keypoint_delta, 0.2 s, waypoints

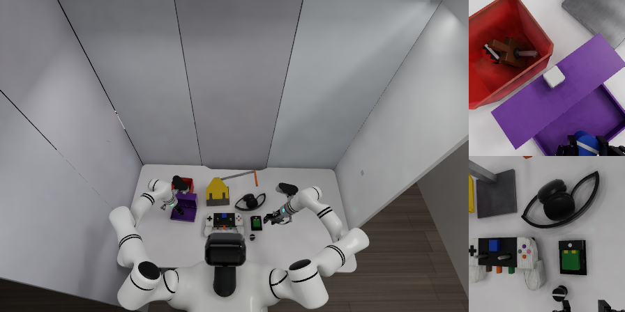R 187 1183 439, -38 93 0, 93 38 1, 37. L -271 1275 529, 10 99 8, 73 -2 -69, 28. Camera 1337, 1 82 57, 100 -1 0

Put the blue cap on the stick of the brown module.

R500500500496498500504502500 L551478488492502517490501490
